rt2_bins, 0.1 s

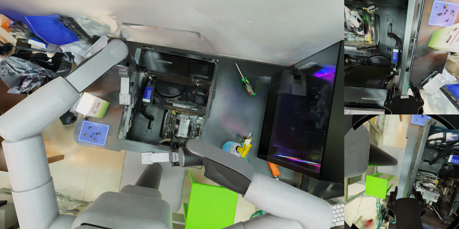R 222 -103 186, -14 19 -97, 98 18 -11, 51. L 554 108 176, 11 -2 -99, -9 100 -3, 55. Camera 338 -84 1028, 6 1 -100, 16 -99 0

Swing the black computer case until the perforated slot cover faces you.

0 132 128 130 127 125 126 79 126 129 134 128 128 128 1
